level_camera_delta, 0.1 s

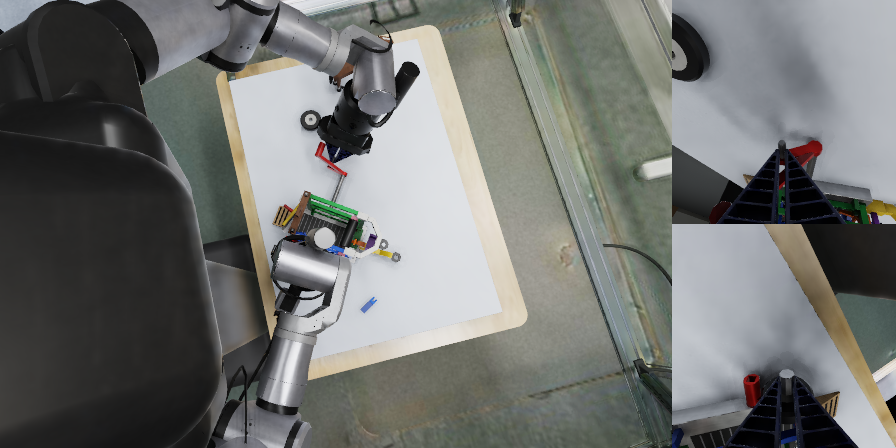R -93 963 83, -21 97 7, -91 -22 34, 13. L -4 954 318, -25 95 -19, 92 18 -34, 8. Camera 995, 0 99 17, 100 0 0

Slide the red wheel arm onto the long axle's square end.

R500500500500500500487 L498500496500500500492
